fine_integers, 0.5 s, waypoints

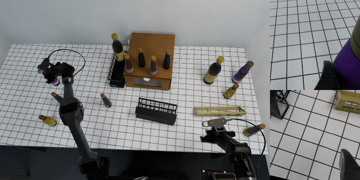R 205 -252 178, 49 14 -86, 26 -97 -1, 24. L 475 676 167, 12 85 -51, 99 -15 -2, 46. Camera -6 2 1029, 42 13 -90, 11 -99 -10
20495,-25157,17818,-29262,-3847,-8091,2395,47455,67638,16725,-17381,-14710,-9654,4565

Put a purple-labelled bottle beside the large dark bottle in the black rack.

20497,-25173,17822,-29265,-3851,-8091,2402,54620,52743,22311,-22691,-9378,-12599,92
